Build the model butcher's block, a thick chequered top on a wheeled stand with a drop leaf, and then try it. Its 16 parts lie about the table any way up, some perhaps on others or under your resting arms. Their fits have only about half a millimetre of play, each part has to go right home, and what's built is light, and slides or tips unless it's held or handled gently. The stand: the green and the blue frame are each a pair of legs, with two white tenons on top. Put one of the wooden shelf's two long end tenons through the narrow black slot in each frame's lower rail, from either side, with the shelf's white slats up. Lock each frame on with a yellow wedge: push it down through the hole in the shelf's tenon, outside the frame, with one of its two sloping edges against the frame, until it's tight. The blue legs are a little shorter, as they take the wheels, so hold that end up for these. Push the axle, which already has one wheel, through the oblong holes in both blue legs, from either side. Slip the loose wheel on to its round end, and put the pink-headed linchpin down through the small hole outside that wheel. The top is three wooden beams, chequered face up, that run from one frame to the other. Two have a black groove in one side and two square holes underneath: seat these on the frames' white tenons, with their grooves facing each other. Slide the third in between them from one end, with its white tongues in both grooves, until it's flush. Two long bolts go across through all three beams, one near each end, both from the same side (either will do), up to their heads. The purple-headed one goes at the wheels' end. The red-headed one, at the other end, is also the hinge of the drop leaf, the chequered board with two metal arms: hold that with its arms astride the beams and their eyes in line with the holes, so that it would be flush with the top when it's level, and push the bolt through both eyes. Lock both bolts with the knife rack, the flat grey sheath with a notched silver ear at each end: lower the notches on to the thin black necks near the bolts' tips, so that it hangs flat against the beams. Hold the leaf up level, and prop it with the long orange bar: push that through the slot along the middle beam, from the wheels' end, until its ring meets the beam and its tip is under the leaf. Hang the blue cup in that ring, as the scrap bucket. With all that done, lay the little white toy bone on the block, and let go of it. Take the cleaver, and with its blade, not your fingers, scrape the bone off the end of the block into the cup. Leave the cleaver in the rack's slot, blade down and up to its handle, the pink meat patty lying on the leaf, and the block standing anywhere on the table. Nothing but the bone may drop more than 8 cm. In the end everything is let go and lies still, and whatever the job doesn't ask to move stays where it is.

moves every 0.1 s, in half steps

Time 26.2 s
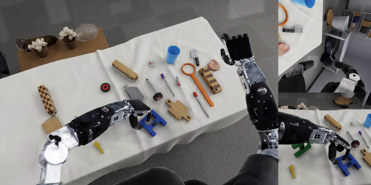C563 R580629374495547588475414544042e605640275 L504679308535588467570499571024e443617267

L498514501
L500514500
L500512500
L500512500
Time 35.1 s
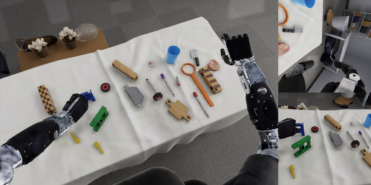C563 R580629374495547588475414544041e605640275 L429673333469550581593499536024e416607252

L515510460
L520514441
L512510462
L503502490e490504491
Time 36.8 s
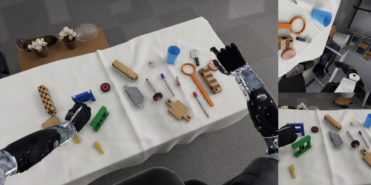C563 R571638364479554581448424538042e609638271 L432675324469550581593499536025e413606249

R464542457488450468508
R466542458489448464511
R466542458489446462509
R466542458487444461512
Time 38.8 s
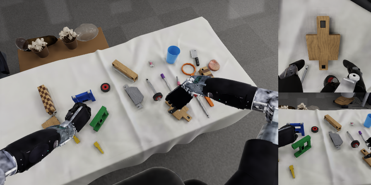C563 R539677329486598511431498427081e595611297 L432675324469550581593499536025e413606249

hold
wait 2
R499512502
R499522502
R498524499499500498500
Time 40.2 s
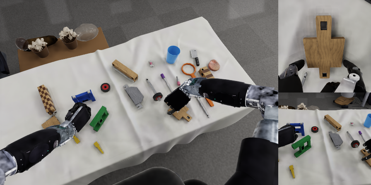C563 R539684330486598511431498428081e591610300 L432675324469550581593499536025e413606249

hold
R500502500500500500492
R500502500500500500493
R500502500500500500460
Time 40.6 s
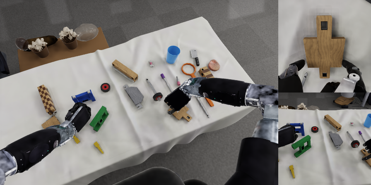C563 R539684330486598511430498428074e590609300 L432675324469550581593499536025e413606249

R499502498500500500460e495492503
R501500496500500500460e493494504
R501500498501498498460
R501500498500500500460
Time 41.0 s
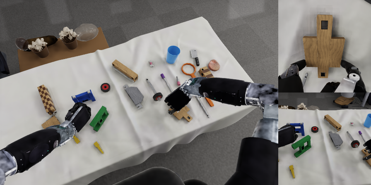C563 R539684330486598511430499428070e590608300 L432675324469550581593499536025e413606249

hold
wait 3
R499486498
R501472498
R502452494
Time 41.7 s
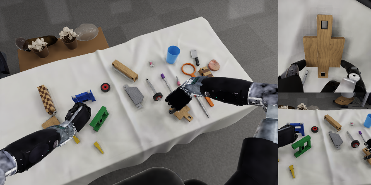C563 R540680329486598511430498428070e591606299 L432675324469550581593499536025e413606249

R503440488
R502462494
R500488500e496484499
Re493490502
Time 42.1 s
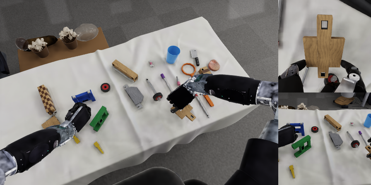C563 R540674328486598511430498429070e593601297 L432675324469550581593499536025e413606249

hold
hold
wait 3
R475484493508494510490 L511488499490500489506
R448468484517488523490 L522476495481502476506
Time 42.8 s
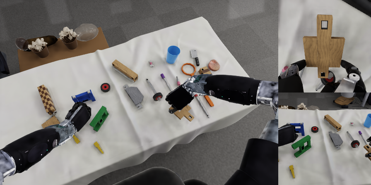C563 R538673327483598513431498427070e593601297 L433675324471554579593497537026e413606249

R438458484525482531490 L528466497479502470508
R438460484530480535490 L528468495476502467507
R439460482533480540490 L530468498473502460509
R441460480534478544490 L528468497470502457508
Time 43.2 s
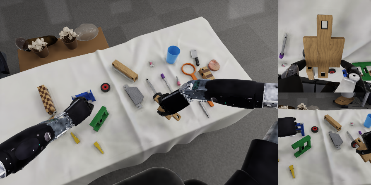C563 R522663323451581530445498416070e595599295 L440668322492577564590478538034e410603245

R443462481535478547490 L525468498466502456511
R443462481535476547490 L525468498465502453509
R441462480537474547490 L525470498465500451511
R441462482539474550490 L526472496464500449509
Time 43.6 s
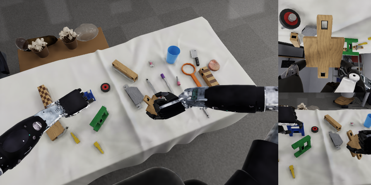C563 R510654319420547537462507408070e596600295 L445662321523589540578459546044e409605245

R439464480537476549490 L528472497462502449512e502530509
R439466480535476549490 L530472498461504446510e505534512
R439464480533476546490 L528476497459502446512
R440464484534478544490 L528476497458502447509
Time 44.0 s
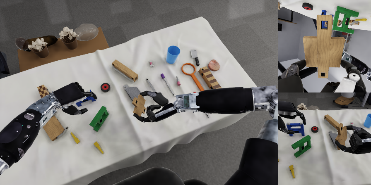C563 R498647315405510529473519406070e593604298 L450656320555582515562448558055e410610247

R438464484530480541490 L530476498460502448511
R436464483527482538490 L530476498462502449510
R436464483524484533490 L530476498463502451512
R438464484521486528490 L530476498463502451509e512546509
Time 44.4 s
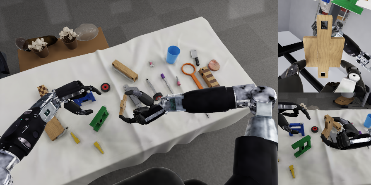C563 R485640312404478514479533408070e584610303 L456650320583556493542447574066e413615250

R463476490510492515490 L530476496465502453510e509550504
R488492499 L530478496466502456508
Re502508499 L530476496470502459509
Re502508499 L530476496471502461508
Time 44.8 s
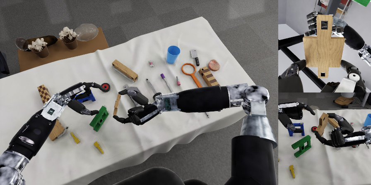C563 R481637310405471509480536409070e581612305 L461644319596523482527456586074e415623251

L533478494474502466509
L535480493477502471507e503534495
L533494492486504484505e503532495
L531510492494502492500
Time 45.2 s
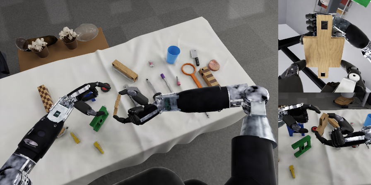C563 R481637311405471509480536409070e581613305 L468641317598500479520466592079e416629250

L520508495
L509504498
L504502499
L504502499
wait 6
L506504500
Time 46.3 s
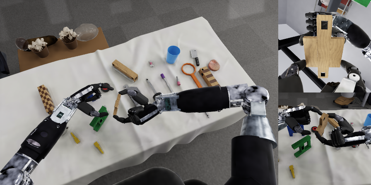C563 R481637311405471510480536409070e581613305 L470642317598499479520466592080e416630250

L511508499
L511508497
L509506496
L509506498
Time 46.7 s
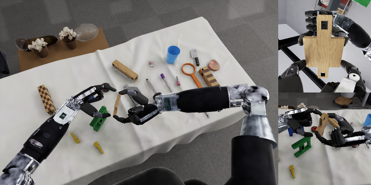C563 R481637311405471510480536409070e581613305 L472643317598499479520467592080e417631251

L509506498498502499500
L507504498
L506504500
L506506500e504514499
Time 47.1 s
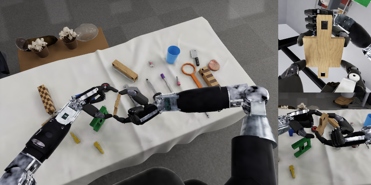C563 R481637311405471510480536409070e581613305 L474644316598499478521467592080e417631251

L507506498e503516497
L505504497
L506502500
L506502500
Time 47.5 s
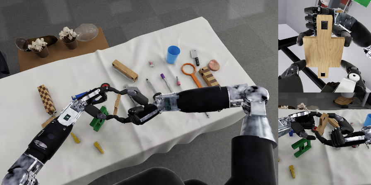C563 R481637311405471510480536409070e581613305 L475646316598499478521467592080e418633251

L504504499
L504504499
L506506500
L504504499
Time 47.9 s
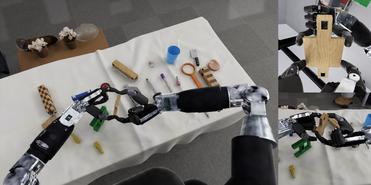C563 R481637311405471510480536409070e581613305 L476646316598499478520467592080e418634251

L502502499500502500496
hold
L498498501500500500493
L498498501500500500493
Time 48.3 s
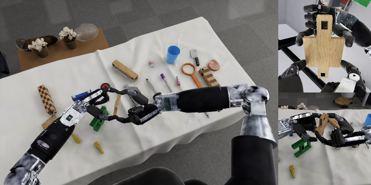C563 R481637311405471510480536409070e581613305 L477647315597499477521468592078e419634251

L498498501500500500460
L498498501500500500460e501508496
L498500501500500500460e501508496
L500500500501498498460
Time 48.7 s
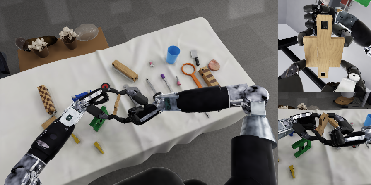C563 R480637311405471509480536409070e581613305 L477647316597499477521468592071e419635251

L500500500501498498460
hold
hold
hold
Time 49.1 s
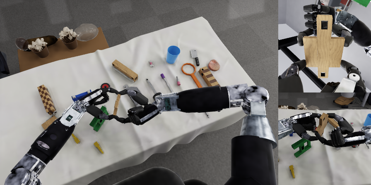C563 R480637310405471509480536409070e581613305 L477647316597498477521467592071e419635251

hold
hold
R502500501500500500520
R500500500500500500520
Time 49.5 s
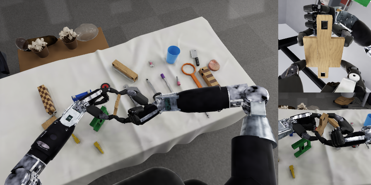C563 R481637310405471509480536409070e581613305 L477647316597498477521467592071e419635251

R500500500500500500515
R501500498500500500505
hold
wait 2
R507496498
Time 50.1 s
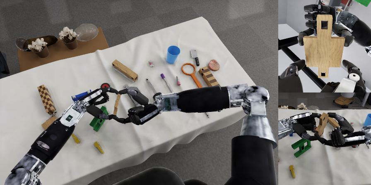C563 R481636310405470510480536409078e581612304 L477647316598498478520467592071e419635251

R515492498
R530482498
R542472497
R546468498
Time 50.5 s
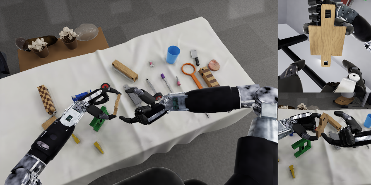C563 R486633310405471510480536409078e586609302 L477647316597498478520467592071e419635251

R546468498
R527482499
R508494500
hold
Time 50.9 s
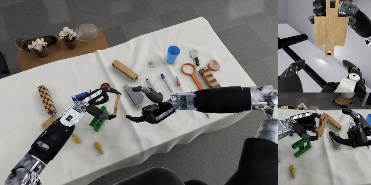C563 R492630309405471510480536409078e591606299 L477647316597498478520467592071e418635250

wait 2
L469510494504500518490
L437520487505500535490
R489516501485498500500 L423520486509500546490
R481534501468498502500 L427520485511500553490
